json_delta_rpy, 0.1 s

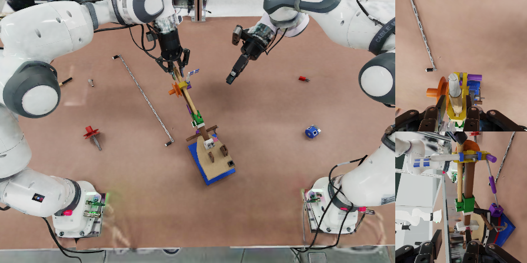R 405 -107 266, -72 59 -35, 36 -11 -93, 34. L 442 94 250, -49 -16 -86, 44 -89 -9, 28. Camera -85 18 1042, 34 0 -94, -1 -100 -1

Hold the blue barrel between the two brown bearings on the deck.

{"left": {"position": {"x": 0.3, "y": 0.4, "z": 0.0}, "grip": 0.32}}
